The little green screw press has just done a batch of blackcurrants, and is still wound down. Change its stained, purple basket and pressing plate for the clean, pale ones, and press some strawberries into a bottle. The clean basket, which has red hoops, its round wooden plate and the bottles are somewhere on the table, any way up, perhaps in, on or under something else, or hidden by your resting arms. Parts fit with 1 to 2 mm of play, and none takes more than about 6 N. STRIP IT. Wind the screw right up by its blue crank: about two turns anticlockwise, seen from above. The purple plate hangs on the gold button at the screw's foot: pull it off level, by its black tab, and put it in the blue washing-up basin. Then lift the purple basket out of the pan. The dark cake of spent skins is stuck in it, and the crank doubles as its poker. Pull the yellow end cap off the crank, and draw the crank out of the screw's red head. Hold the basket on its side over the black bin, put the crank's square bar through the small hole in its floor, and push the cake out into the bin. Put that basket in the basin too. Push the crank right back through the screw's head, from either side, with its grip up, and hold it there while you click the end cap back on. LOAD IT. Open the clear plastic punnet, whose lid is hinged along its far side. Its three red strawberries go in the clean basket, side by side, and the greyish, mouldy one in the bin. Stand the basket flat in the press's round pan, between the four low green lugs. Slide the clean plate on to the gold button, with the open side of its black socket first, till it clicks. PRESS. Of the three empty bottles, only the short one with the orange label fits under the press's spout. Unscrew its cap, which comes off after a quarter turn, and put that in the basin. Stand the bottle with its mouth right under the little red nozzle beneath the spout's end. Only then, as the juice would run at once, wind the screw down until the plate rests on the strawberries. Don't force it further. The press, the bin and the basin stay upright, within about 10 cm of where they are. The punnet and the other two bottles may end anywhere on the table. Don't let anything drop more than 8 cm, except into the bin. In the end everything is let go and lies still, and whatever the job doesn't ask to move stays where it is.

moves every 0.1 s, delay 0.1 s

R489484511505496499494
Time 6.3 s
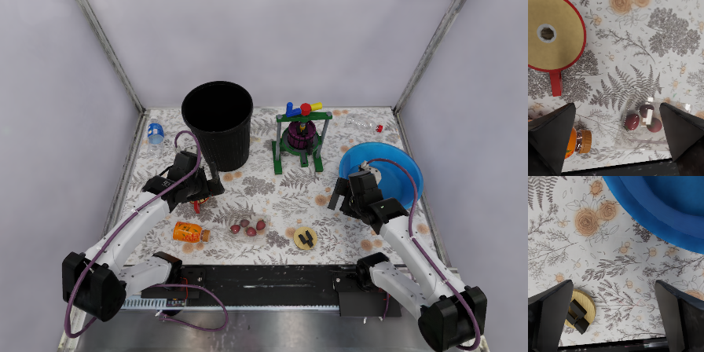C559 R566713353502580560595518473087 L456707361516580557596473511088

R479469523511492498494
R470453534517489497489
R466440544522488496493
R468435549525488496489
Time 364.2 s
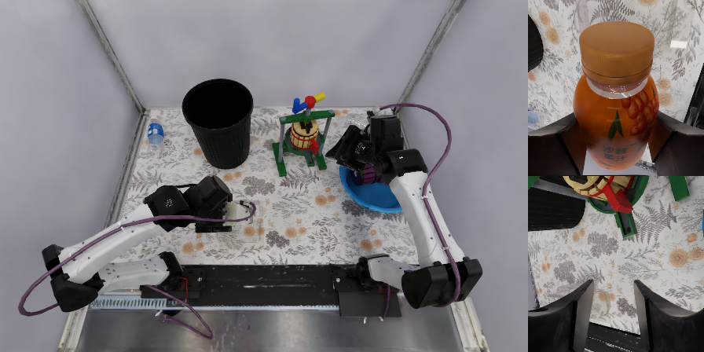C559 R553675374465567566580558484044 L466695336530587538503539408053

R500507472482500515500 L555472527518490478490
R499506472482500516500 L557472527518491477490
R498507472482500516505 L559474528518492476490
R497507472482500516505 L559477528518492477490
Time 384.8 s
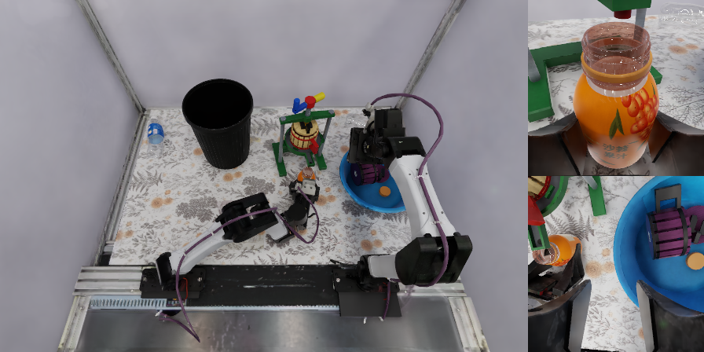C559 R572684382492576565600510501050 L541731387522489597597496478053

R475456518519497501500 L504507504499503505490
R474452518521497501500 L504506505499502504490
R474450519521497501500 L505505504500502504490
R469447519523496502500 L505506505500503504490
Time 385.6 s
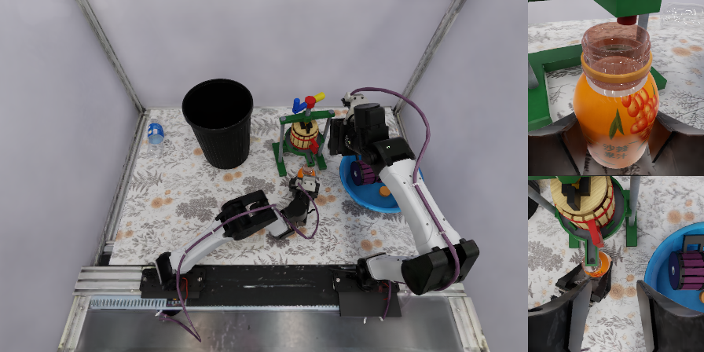C559 R554670386483560578598507517050 L541731391522489597597496478053

R473448516521497503500 L504507503499503504490
R474446517522497503500 L504507502499503504490
R474447517521497503500 L503507500499503504490
R468445518522496503500 L504507499499503504490
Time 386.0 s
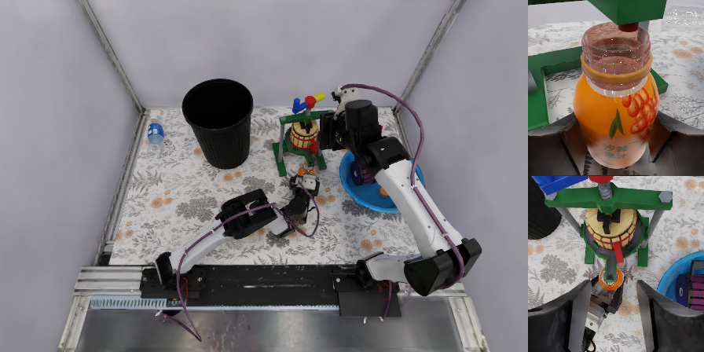C559 R545661388477549584597505524050 L541731392522489597597497478053

R473451517520496503500 L504507498499502504490
R473455519520496502500 L503509498499502503490
R476459519518497501500 L503509498499502503490
R475459520518497501500 L502509499
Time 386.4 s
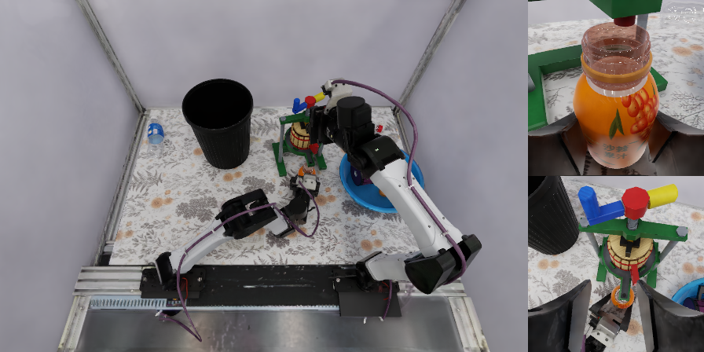C559 R536653390471539587595503530050 L542733392523490597597498477053

R476459518518497502500 L502506499
R482462515516498503500 L502505499
R489469516514500503500 L501504499
R491474518512500503500 L501503499
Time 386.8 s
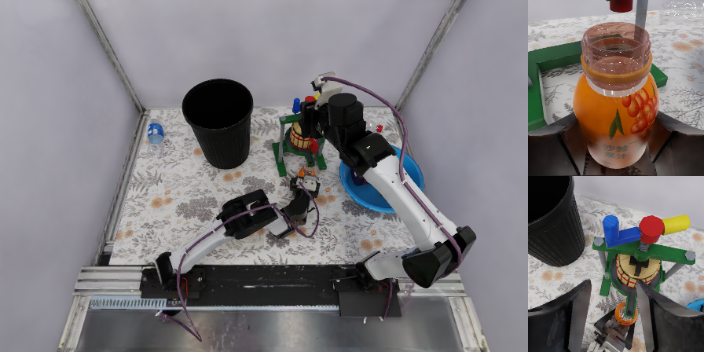C559 R530649392467532589594500534050 L542734392524491597597499476053

R493479518510501502500 L501503499
R493482518509501502500 L501503499
R493483517508501502500 L501503499
R494482516509500503500 L501503499
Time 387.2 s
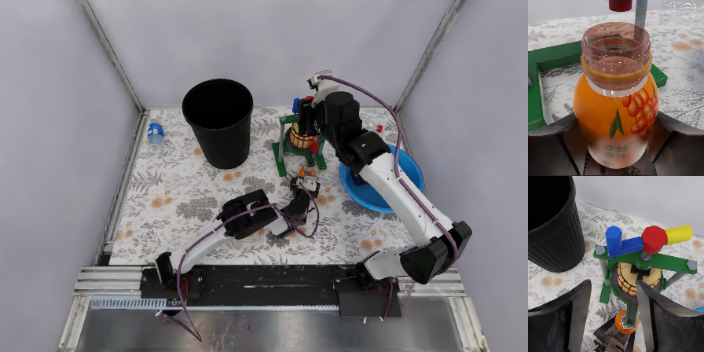C559 R529650395467531589594500535050 L542734392524490597597499476053

R494481516509501503500 L500503499
R495480514509500503500 L500503499
R495481511508500502500 L500503499
R497482510507500502500 L500503499
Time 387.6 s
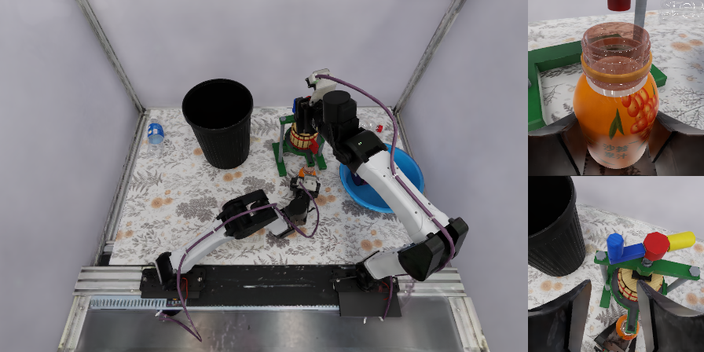C559 R528650397467529590594500535050 L542734392524490597597499476053

R497482508507500502500 L500503499
R497481508507500502500 L500502499
R496481507507500502500 L500502499
R497482507507500502500 L500502499
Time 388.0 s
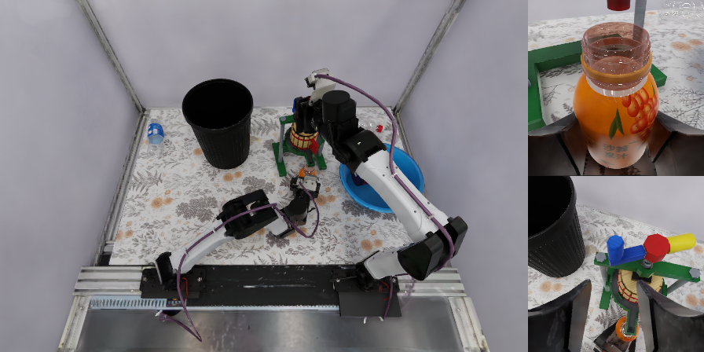C559 R527649397467528590594499535050 L542734392524490597597499476053

R498485505506500502500 L500502499
R500490503504501501500 L500502499
R500495501 L500502499
hold
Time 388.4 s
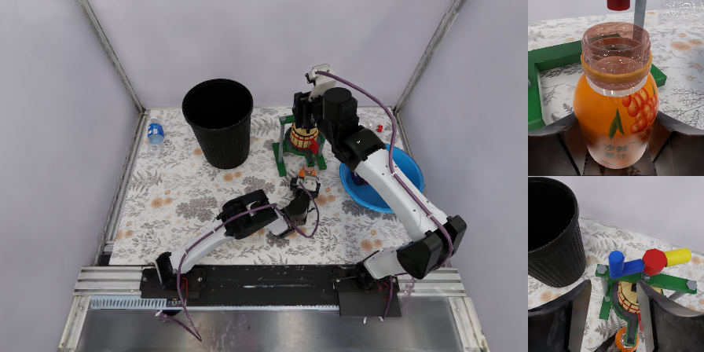C559 R527645399466522591594499535050 L542734392524490597597499476053

R502501500 L500502499
R501503500 L500502500
R501503499
R500504499
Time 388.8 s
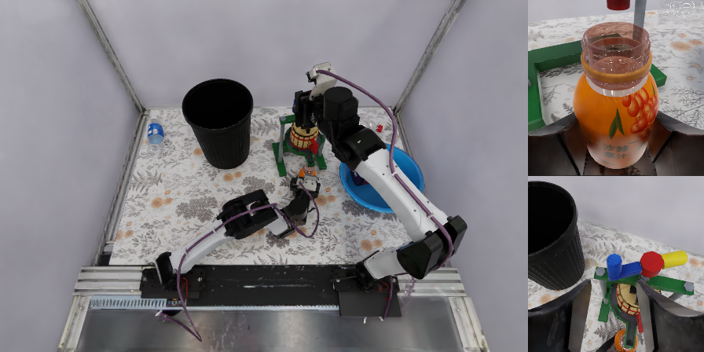C559 R527645399467522592594499534050 L542734392524490597597499476053

R500504499
R500504499
R500503499
R500503499
R500504499
R500504499 L499501500500500501534
R500503499 L499501499500500501534
R500503499 L499501499500500501532
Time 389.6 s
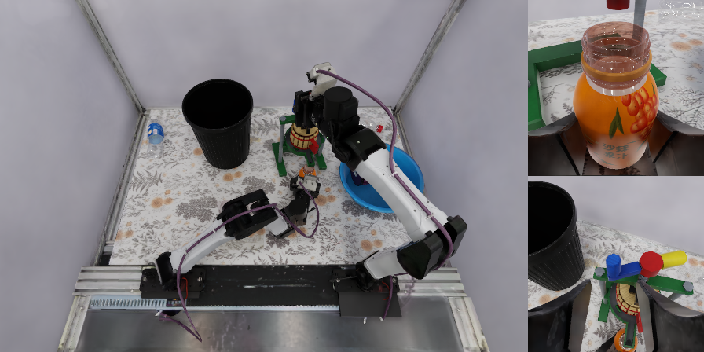C559 R527645399467522592594499534050 L542735392524492597597500476082

R500503500 L500495500
R500503499 L501489500501500497500
R500503500 L501489500501500497500
R500502500 L501489500501500497500
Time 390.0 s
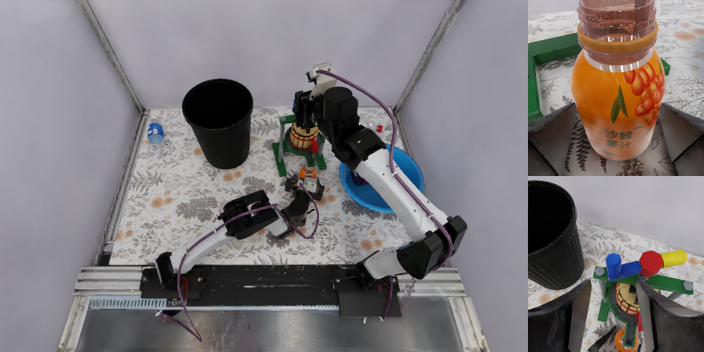C559 R527645399467522592594498534050 L542737392524493597597501476086

L501490500
L500490500
L500486499
L500482499
L499478495
L499475493
L498475487500499499500
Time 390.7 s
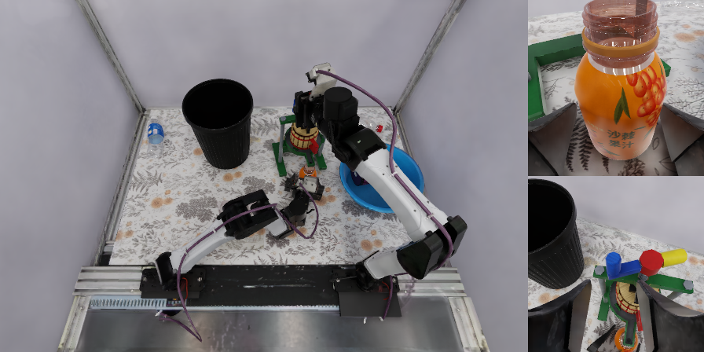C559 R527645399467523592594498534050 L541735391524492597597501476086

L496477482499499500500
L494481478498499502500
L492483476497498502500
L490485476495498501500
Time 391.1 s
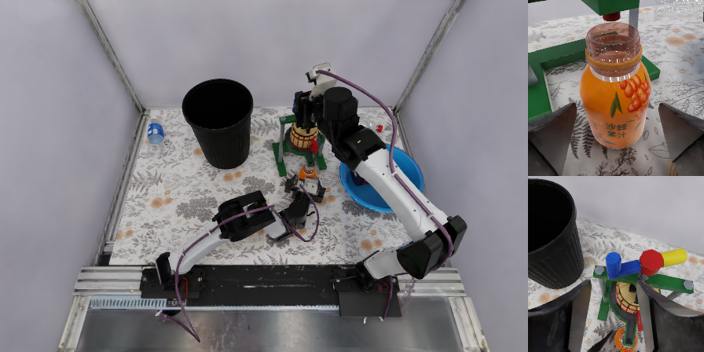C559 R527645399467523592594498534050 L541730385527494596596503473086

L489487477494499501500
L489489479494499500500
L492491487496498499500
L493494489496498499500
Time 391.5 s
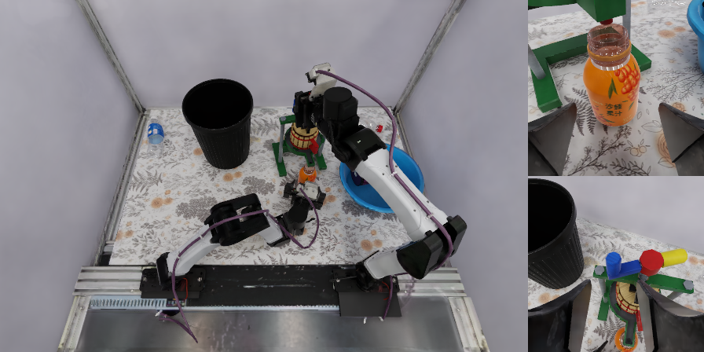C559 R527645399467523592594498534050 L540726377530499595595503470086

L492497491496498500500
L491497490496498500500
L492494491496498499500
L493492491497498498500
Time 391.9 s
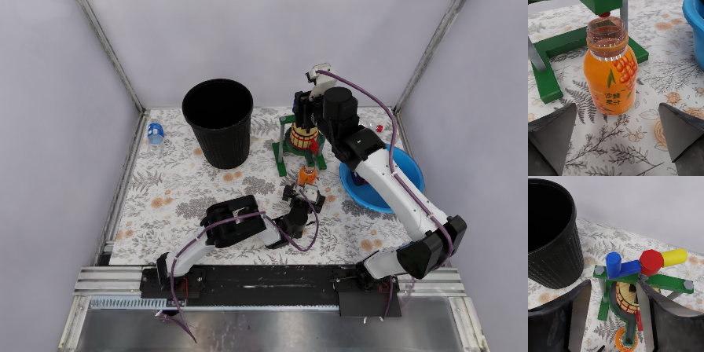C559 R527645399467523592594498534050 L538726375531502595595504469086

L493493491497498499500
L493494491497498499500
L493495494498497499500
L494496497498497498500
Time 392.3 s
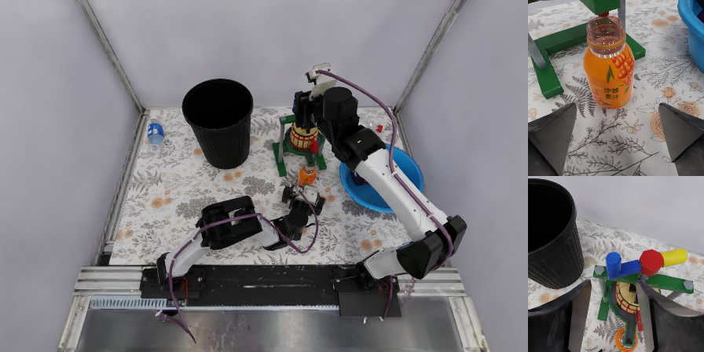C559 R527645399467523592594498534050 L538725372532505595595504468086

L494497499499496498500
L494497500499496499500
L494496500500497499500
L494496501500497498500
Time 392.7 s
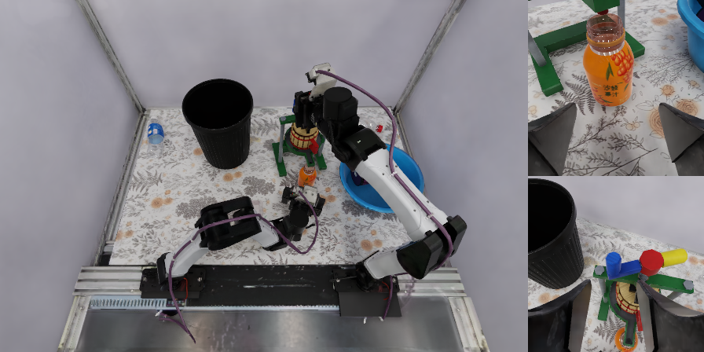C559 R527645399467523592594498534050 L538726372531506595595504468086

L495495500500497498500
L497495500500498498500
L499496500
hold
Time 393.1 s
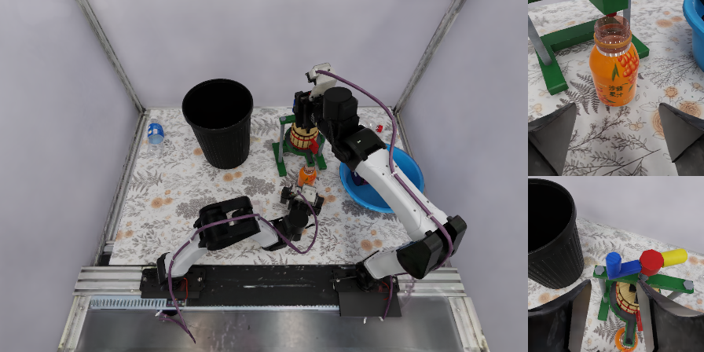C559 R527645399467523592594498534050 L537724372529505596596502471086

hold
L500502500
L500502500
L500502500
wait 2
R496504509500500500493
R493506516500499500493
R491507520500499501494
